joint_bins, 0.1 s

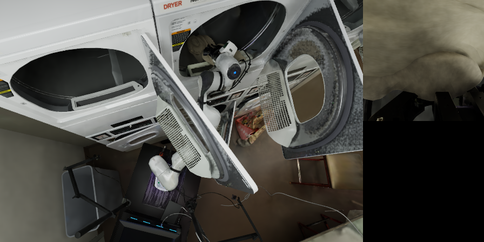R joints 142 -77 -29 -52 -105 93 -16, 781 -97 1518, 76 39 -52, -46 89 1, 14. Camera 53 -113 2376, 26 7 -96, 26 -97 0

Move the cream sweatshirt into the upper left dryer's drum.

129 132 131 131 130 127 130 1
